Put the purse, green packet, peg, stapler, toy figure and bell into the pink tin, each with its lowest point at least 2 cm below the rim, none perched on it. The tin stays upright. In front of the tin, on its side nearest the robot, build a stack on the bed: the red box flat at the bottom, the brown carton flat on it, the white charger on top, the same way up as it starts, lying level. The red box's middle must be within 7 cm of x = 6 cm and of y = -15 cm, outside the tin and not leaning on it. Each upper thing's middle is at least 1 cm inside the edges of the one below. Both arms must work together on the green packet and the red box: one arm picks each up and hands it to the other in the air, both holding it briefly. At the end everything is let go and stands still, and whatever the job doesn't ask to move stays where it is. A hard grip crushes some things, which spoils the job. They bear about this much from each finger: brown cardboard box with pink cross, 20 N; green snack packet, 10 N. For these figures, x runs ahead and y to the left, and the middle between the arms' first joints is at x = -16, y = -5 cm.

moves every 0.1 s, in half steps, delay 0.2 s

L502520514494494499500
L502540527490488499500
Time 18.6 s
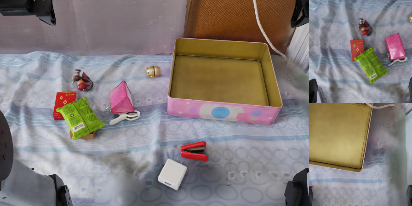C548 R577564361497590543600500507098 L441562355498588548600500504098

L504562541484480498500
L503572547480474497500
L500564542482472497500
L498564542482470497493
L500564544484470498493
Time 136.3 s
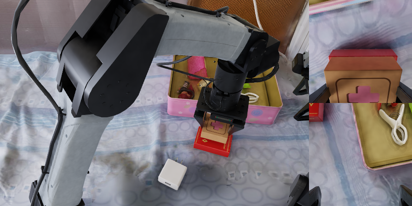C548 R582613352449585515529501596081 L536625342500600501595500468058

L495520491495500505500
L499508496
hold
hold
hold
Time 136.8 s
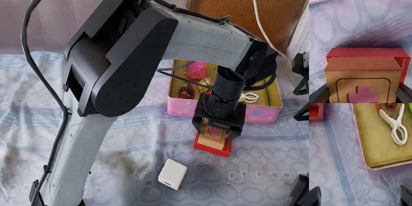C548 R582613352449585515529501596081 L535629341497600499595503468058

L500500500500500500514
L500500500500500500514
L500500500500500500508
hold
hold
hold
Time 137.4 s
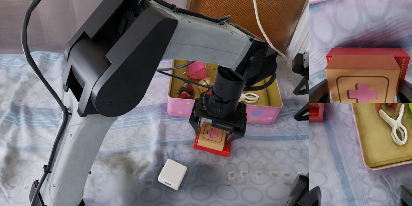C548 R582613352449585515529501596081 L535629341497600499595503468071

L500500500500500500514
L500500500500500500515
L500500500500500500507
hold
hold
hold
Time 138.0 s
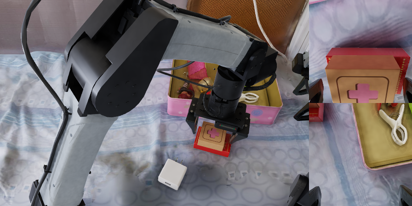C548 R582613352449585515529501596081 L535629341497600499595503468086

L500488500
L500476500
L500452498
L504428501
L488432486505506491500
L470444471508510489500
L448454454505512491500
L443464449505514491495
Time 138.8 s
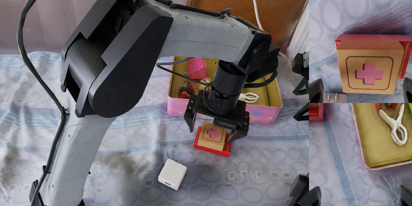C548 R582613352449585515529501596081 L530624337493600496594506467086

L441472449503516492495
L442474451503516492500
L462476466503512492500
L472480472505512493495
L473484476503510492495
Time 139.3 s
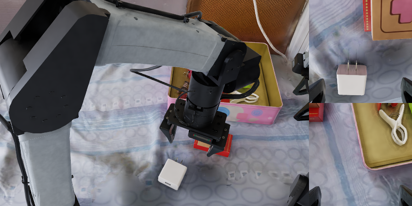C548 R582613352449585515529501596081 L517620326494600497592504461081

L471484476503510494500
L477480480505510493500
L482482483505508493500
L484484486503508494500
L487486490503506494500
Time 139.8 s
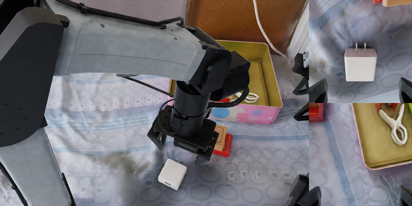C548 R582613352449585515529501596081 L512620321494600497590504457077

L487486490503508494500
L486486488503508494500
L488486488503508494500
L491486493503506494500
L494488497503504494500
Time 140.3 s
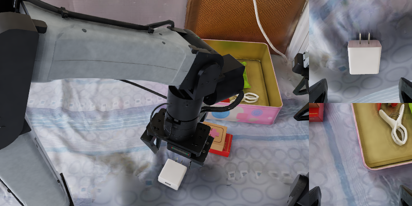C548 R582613352449585515529501596081 L510619319495600498589504455077

L496488497503504496500
L498488498503504496500
L498488500503504494500
L498488500503504494500
L498490500
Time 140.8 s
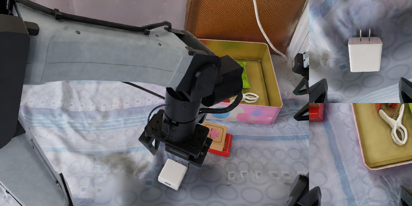C548 R582613352449585515529501596081 L509619318495600498589503454077

L498494500
hold
hold
hold
hold
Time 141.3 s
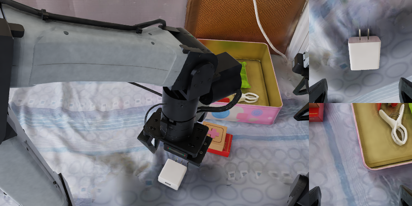C548 R582613352449585515529501596081 L509618318497600499588502453077

L502530500500496500500
L502554498500494500500
L500552498500494502500
L499550496497494506500
L502548498497494504500
L500550498497494506500
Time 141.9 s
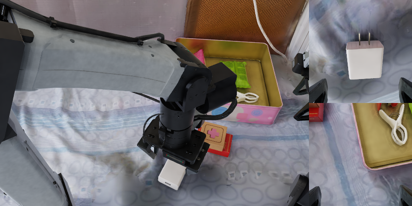C548 R582613352449585515529501596081 L509624318499600500588501453077

L499544496497496506500
L500536498497496504500
L500532498
L500528498
L501528496497496506500
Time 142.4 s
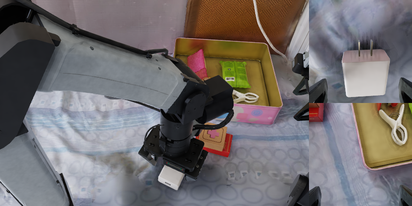C548 R582613352449585515529501596081 L509631318499600500589501454077

L501530496497496506500
L500528498
L500522498
L502514498
L504512501500498502495
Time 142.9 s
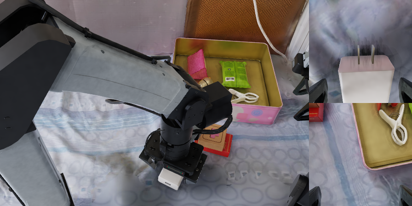C548 R582613352449585515529501596081 L509634318498600499589501455077

L504512501500498502495
L502512498499498504492
L500512498497498504492
L500512498497498504492
L502508500500498502492
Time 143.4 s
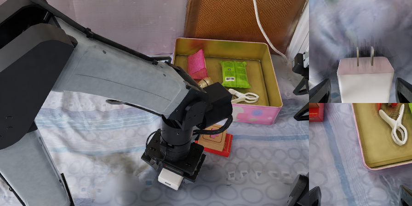C548 R582613352449585515529501596081 L510635318498600499589502455066

L504504501500498500492
L502502500500498500492
L502500500500500500492
L502500500500500500492
L502500500500500500492
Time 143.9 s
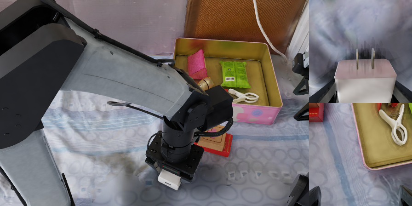C548 R582613352449585515529501596081 L510636318497600499590502456051

L502498502500500500492
L500498502500500500495
L500500502500500500495
L502498502500500500506
L500498500
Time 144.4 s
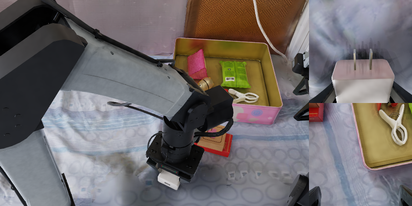C548 R582613352449585515529501596081 L510636318497600499589502455048

L502498502
hold
L502472502
L502446502
L509408505503498496500
L517378511505496491500
L540372530508492485500
L558382547510490485500
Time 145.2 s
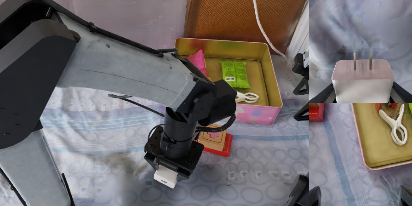C548 R582613352449585515529501596081 L508626317491599495589506456048

L568424559508490489500
L567466564505488495500
L558492561502488498500
L556494559500488498500
L557488563502488498500
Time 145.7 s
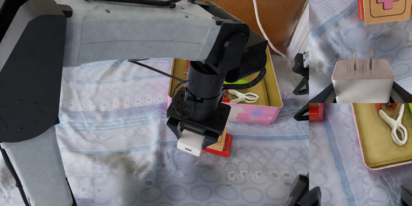C548 R582613352449585515529501596081 L522612327497600498592502460048

L560488561503490496500
L547504551503490496500
L535516539502492498500
L522518529502492498500
L515518522502494498500
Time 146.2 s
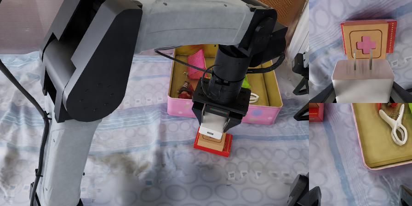C548 R582613352449585515529501596081 L532614337496600497594503465048

L510516518503496496500
L504514513503496496500
L499510510
L493514505
L490520503
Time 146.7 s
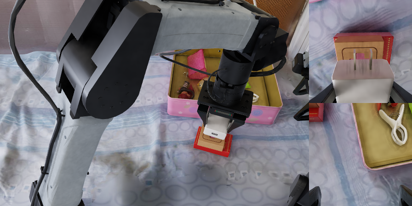C548 R582613352449585515529501596081 L535618339497600498594502466048

L490524501
L488526500
L490522501
L490516501
L490512501
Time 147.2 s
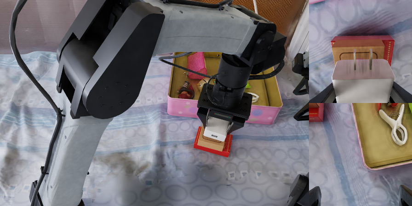C548 R582613352449585515529501596081 L535621339498600499594502466048

L490510501
L490508501
L490508501
L492508501
L492504503
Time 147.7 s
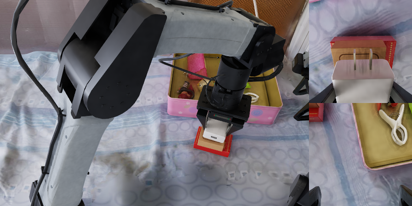C548 R582613352449585515529501596081 L535622339497600498594502467048

L495502503
hold
hold
hold
hold
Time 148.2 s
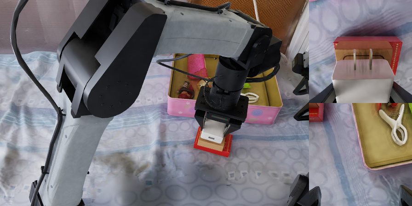C548 R582613352449585515529501596081 L534622339496600498595503468048

L500498500502500498514
L500498500502500498514
L500496500500500500509
L500494500
L502494500
L502494500
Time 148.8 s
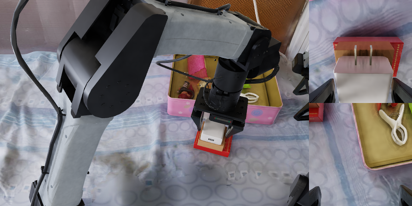C548 R582613352449585515529501596081 L534623339496600498595503468061

L502494500502500498514
L502494500502500498514
L502494500500500498507
L502494500
L502494500
L502494500
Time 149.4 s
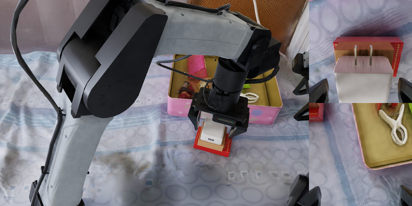C548 R582613352449585515529501596081 L534623339496600498595503468075

L502482500
L502470500
L506450503
L511432508505500495500
L485426506505500495500
L457428506505500493500
L437436505505502495500
L431450502
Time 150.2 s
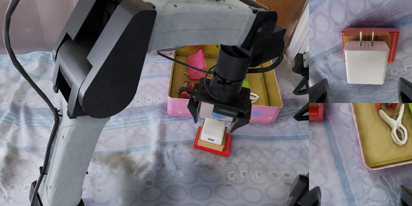C548 R582613352449585515529501596081 L531612339497600498595503469075

L436472497
L458492496497506504500
L464496497497506506500
L464496495497506506500
L464494497497504504500
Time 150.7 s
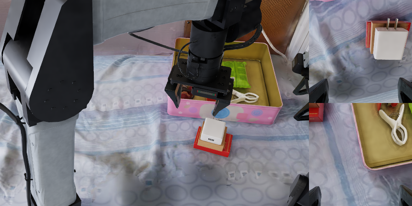C548 R582613352449585515529501596081 L521603340499600500595501470075

L468492497
L472494498
L474498496497504504500
L476500497497504504500
L477500495497504504500
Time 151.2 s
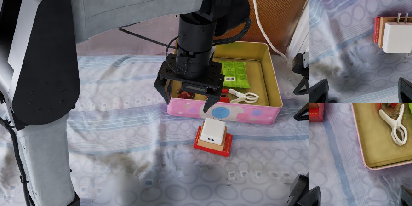C548 R582613352449585515529501596081 L516600340499600500595501470075

L477500495
L482502495
L488506498
L490508497
L490508497
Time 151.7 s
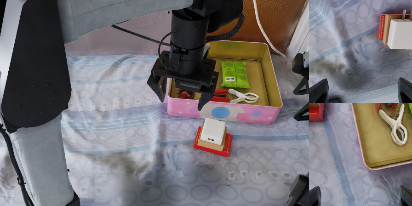C548 R582613352449585515529501596081 L513599340499600500595500469075

L490508497
L492508497
L494506497
L496504499
L498504500
